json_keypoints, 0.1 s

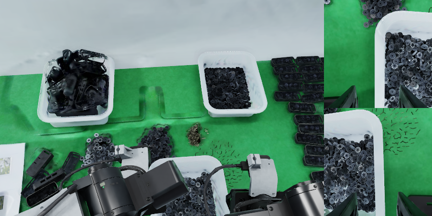R 64 -92 138, 45 16 -88, -2 -98 -19, 42. L 95 108 132, 35 -14 -93, 2 -99 16, 45. Camera -74 84 751, 53 -4 -85, -8 -100 0
{"right": {"points": [10.2, -111.3, 243.6, 64.8, -61.7, 144.0, 63.7, -122.5, 132.4]}, "left": {"points": [52.6, 124.8, 243.5, 95.4, 75.8, 137.6, 93.9, 139.6, 127.2]}}

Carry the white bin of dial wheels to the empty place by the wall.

{"right": {"points": [11.1, -108.9, 230.9, 66.4, -59.6, 131.5, 65.3, -121.5, 120.0]}, "left": {"points": [51.2, 121.8, 234.8, 96.1, 70.0, 131.0, 94.8, 134.1, 119.0]}}
